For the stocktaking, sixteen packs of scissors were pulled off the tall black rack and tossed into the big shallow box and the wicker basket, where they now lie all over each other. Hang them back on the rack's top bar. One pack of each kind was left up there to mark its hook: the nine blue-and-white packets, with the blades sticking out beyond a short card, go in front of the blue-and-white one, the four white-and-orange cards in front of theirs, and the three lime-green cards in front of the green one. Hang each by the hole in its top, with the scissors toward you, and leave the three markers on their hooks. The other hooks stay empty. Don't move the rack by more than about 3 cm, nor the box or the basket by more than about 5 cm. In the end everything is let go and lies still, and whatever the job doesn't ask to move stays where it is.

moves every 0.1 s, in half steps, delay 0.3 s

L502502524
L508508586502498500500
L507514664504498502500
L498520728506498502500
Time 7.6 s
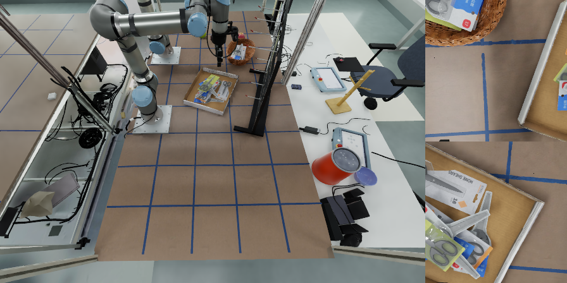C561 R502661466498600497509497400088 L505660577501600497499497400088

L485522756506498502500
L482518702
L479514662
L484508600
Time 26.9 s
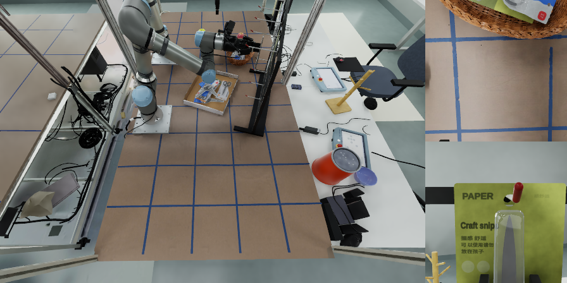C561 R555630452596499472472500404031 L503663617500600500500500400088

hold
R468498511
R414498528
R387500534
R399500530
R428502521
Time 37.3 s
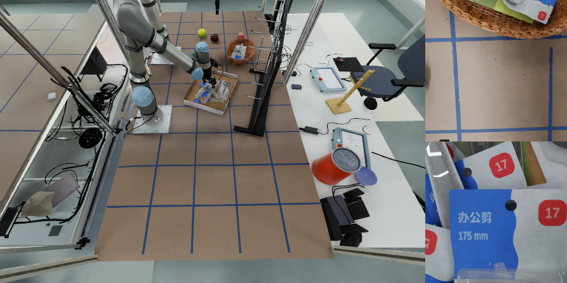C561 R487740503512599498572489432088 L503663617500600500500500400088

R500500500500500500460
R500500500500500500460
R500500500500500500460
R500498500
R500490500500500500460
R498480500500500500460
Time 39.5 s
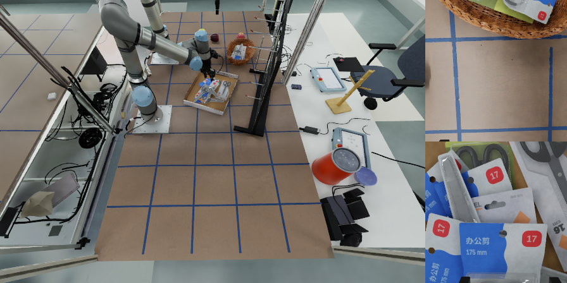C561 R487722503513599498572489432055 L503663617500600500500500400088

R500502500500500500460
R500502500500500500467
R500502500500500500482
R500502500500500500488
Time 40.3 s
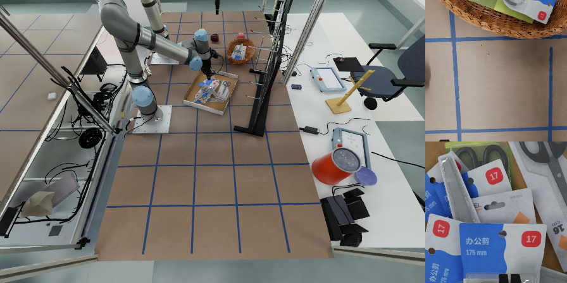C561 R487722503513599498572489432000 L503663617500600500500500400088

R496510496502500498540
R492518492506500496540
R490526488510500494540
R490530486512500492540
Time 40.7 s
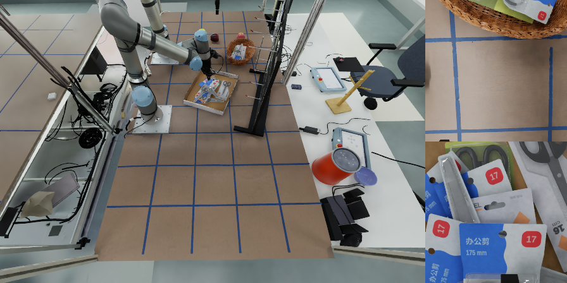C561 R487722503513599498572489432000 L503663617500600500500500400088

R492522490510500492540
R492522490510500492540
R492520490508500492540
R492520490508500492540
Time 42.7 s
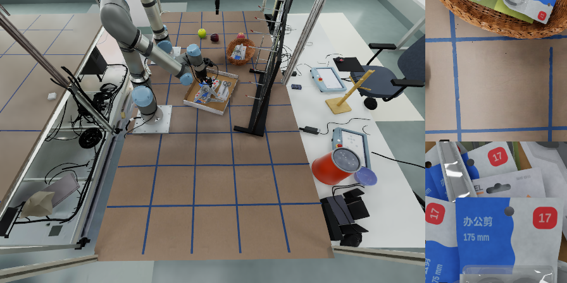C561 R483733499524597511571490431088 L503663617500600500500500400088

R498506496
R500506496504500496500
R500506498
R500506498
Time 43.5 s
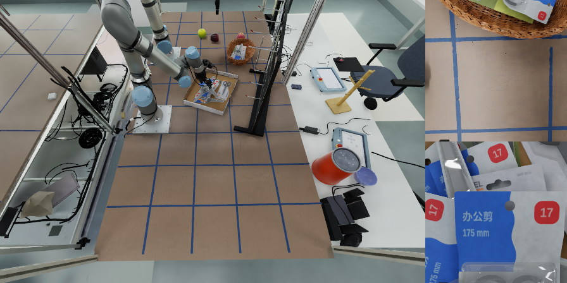C561 R482735498526596513571490431088 L503663617500600500500500400088

hold
hold
hold
R502502500
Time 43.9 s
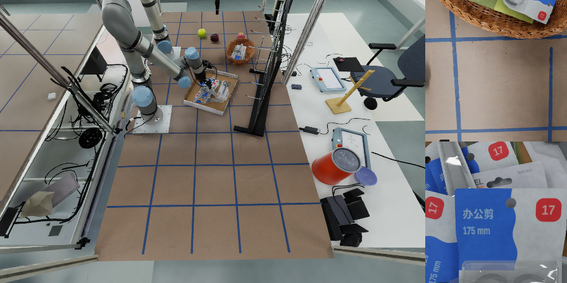C561 R482735498526596513571490431088 L503663617500600500500500400088

R502506500502500498500
R504508500
R502510500
R502510502
R502510502
R502508502
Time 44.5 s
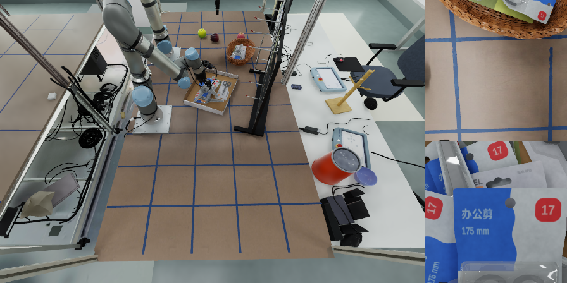C561 R482736498526596513571490430088 L503663617500600500500500400088

R502508502
R502506502
R502506502
R502506502
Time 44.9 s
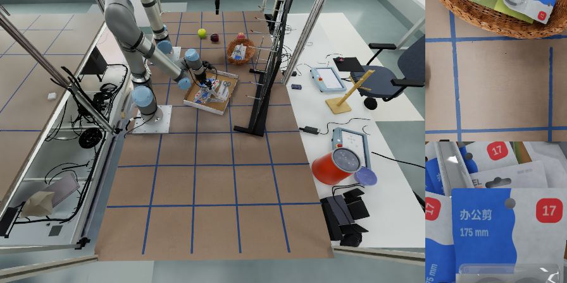C561 R483737498527595514571490430088 L503663617500600500500500400088

R502508502
R502508502
R502508502
R502508502
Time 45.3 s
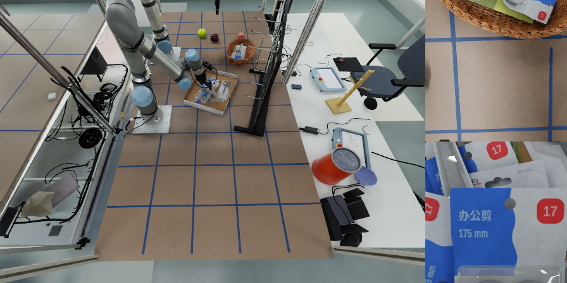C561 R483738498527595514571490430088 L503663617500600500500500400088

R500506502
R500504502
hold
hold
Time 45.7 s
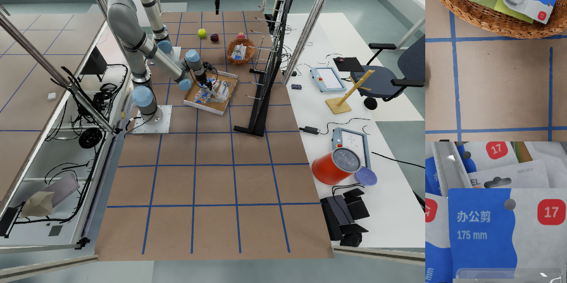C561 R483739498527595514571490430088 L503663617500600500500500400088

hold
hold
R500500500502500500460
R500500500502500500460
R500498500502500500460
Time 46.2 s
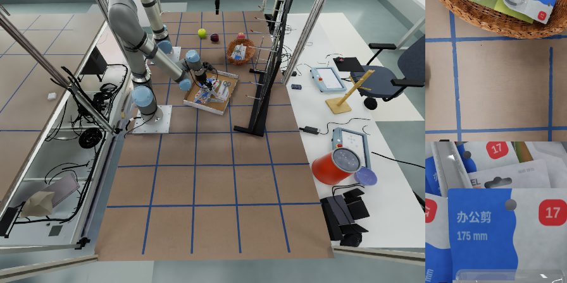C561 R483739498527595514571490430088 L503663617500600500500500400088

hold
R500488498500500500460
R500480498500500500460
R500462500500500500460
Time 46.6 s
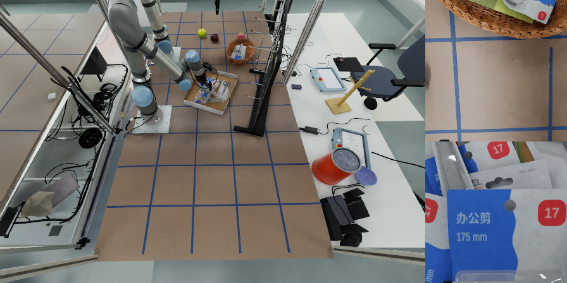C561 R483739498526595514571491430082 L503663617500600500500500400088

R502446500
R502434500
R502426500
R502422500
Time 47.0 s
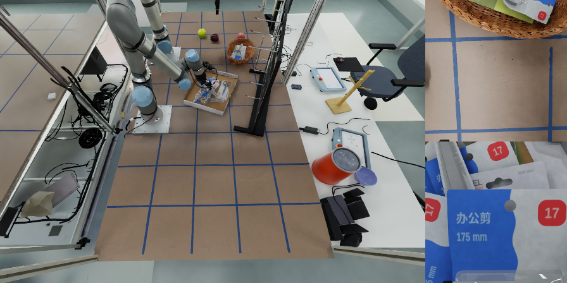C561 R483737498526595514571491430082 L503663617500600500500500400088

R502422500
R502440500
R502458500
R502474500
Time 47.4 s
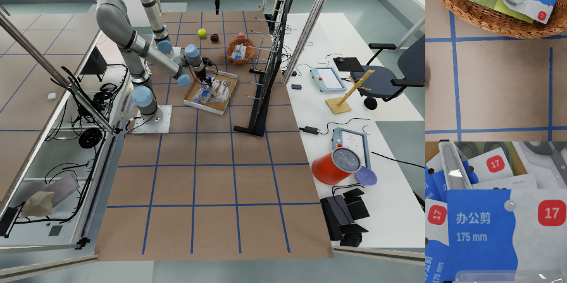C561 R483728498526595515571491430082 L503663617500600500500500400088

R502486500
R502494500
R500498500
R500502500
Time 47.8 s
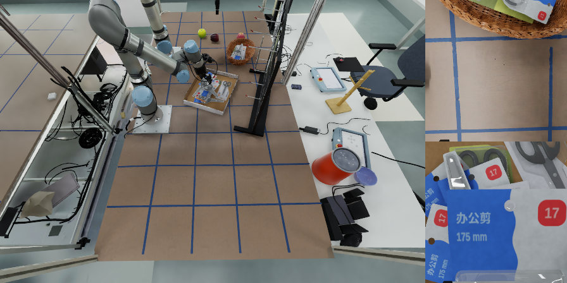C561 R483723498526595515571491430082 L503663617500600500500500400088

R500504500
R500504500
R500504500
R500504500
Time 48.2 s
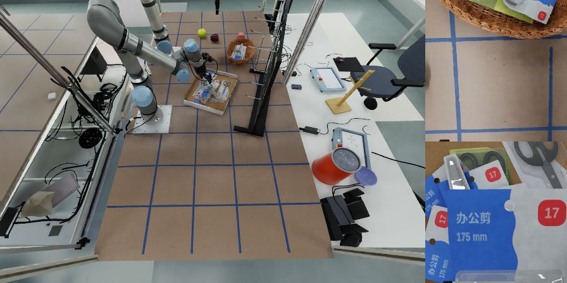C561 R483722498527595514571491430082 L503663617500600500500500400088

R498504500
R498504500
hold
hold
hold
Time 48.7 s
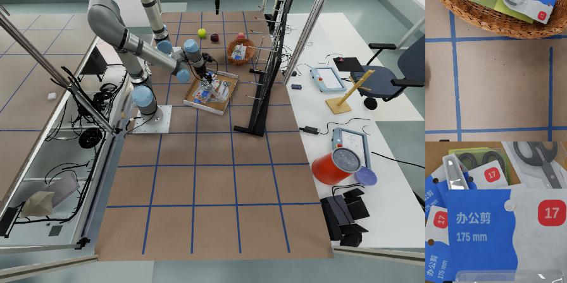C561 R483723498527595514571491430082 L503663617500600500500500400088

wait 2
R510494502498500498490
R538480503496502490490
R582456509492506476490
R632422516489512458490
R679386527487520442490
R715346540489528426490
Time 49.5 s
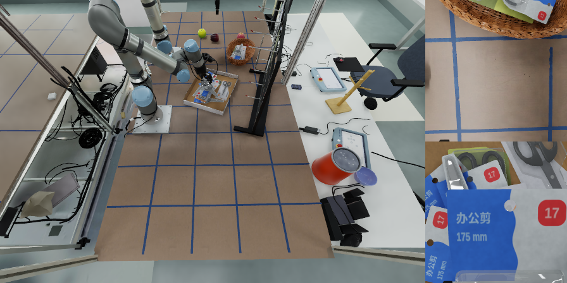C561 R485722498529595513571489430082 L503663617500600500500500400088

R675368535493524438490
R685338547497530428490
R685308559505534418490
R645342549505528434490
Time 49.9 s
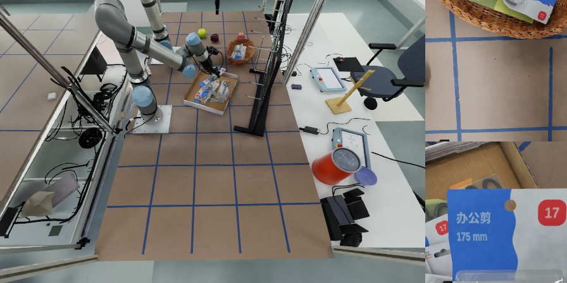C561 R507708501551586505559469426082 L503663617500600500500500400088

R645310561513536422490
R631290568523542416490
R599328556521534432490
R583310561531540423490
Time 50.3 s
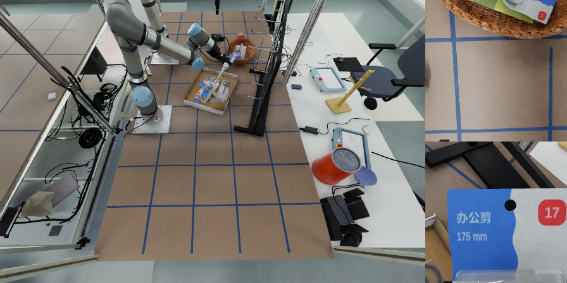C561 R527689508574567498538455420082 L503663617500600500500500400088

R559308561541542419490
R537302561551546415490
R511314558559546415490
R487340548563544421490
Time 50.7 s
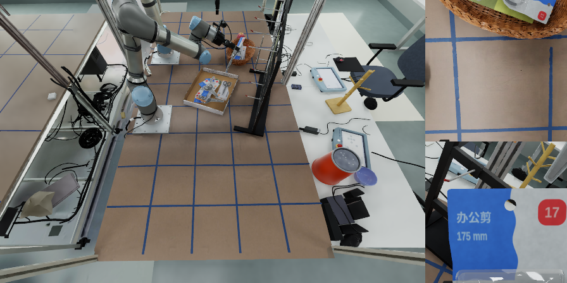C561 R540666515591541490510455411082 L503663617500600500500500400088

R471374537561538431490
R464410527553532445490
R468442519541522461490
R476466510528514476490
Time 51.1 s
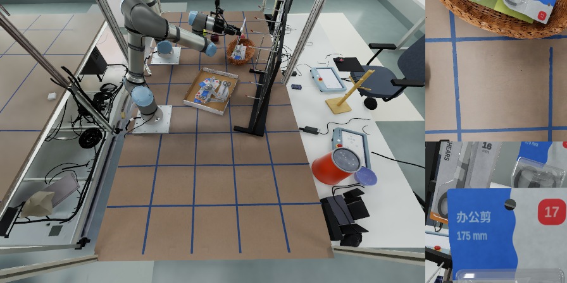C561 R542644522597511478480479404082 L503663617500600500500500400088

R486482506516508486490
R492492502508504492490
R496496502504502496490
hold
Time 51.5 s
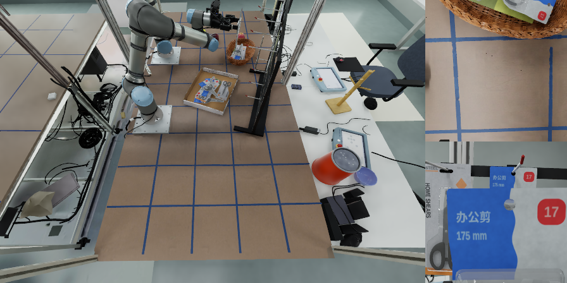C561 R538637524595500470470498405082 L503663617500600500500500400088

hold
hold
hold
hold
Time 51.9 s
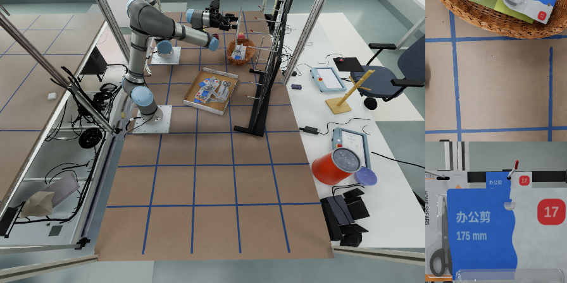C561 R537636524595499469469501405082 L503663617500600500500500400088

hold
R526488490500498500490
R581460465500492500490
R631434438500486500490
R641424428500484500490
R611436438500486498490
R573456457500490500490
R540474473
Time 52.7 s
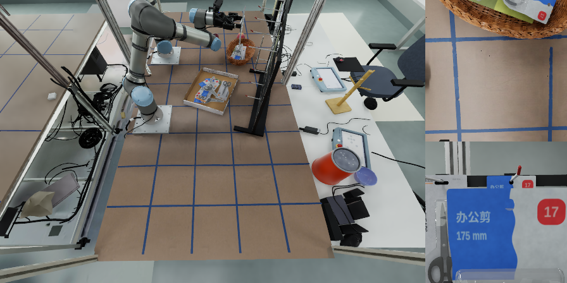C561 R547632520596499473473501404082 L503663617500600500500500400088

R520484486
R508490492
R504494496
R500496498
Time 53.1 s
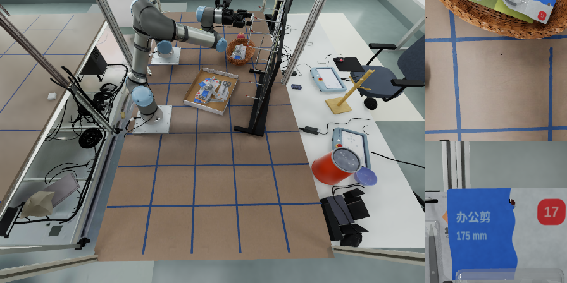C561 R556627515597499477477501403082 L503663617500600500500500400088

hold
hold
hold
hold
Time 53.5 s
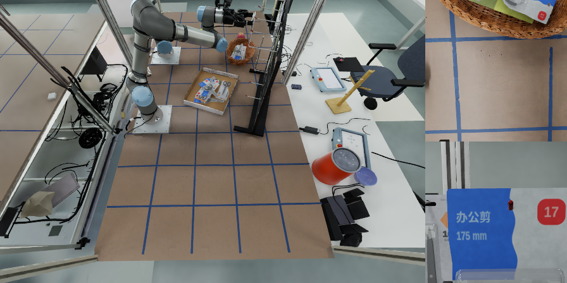C561 R557626514597499477477501403082 L503663617500600500500500400088

hold
R508502498
R516504496
R522504494
R526506494
R528508494
R526512494
R526512494
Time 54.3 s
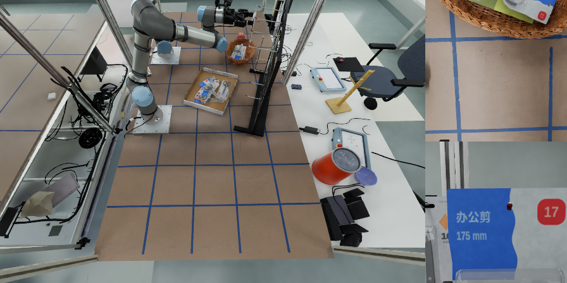C561 R558626514597499477477501403082 L503663617500600500500500400088

R526514494
R526512494
R526508492
R532506491500502500490
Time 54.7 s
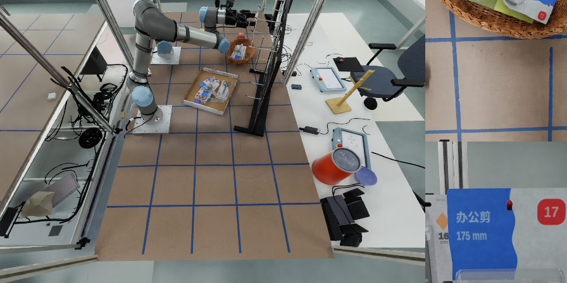C561 R561627513597499477477501403082 L503663617500600500500500400088

R538504489
R544504487500504500490
R544504487
R546506487500506502490
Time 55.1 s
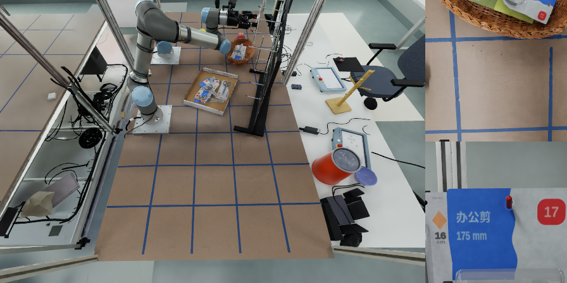C561 R564628512597499476476501403082 L503663617500600500500500400088

R546506485500506502490
R548506485500506502490
R546506485500506500490
R544504487
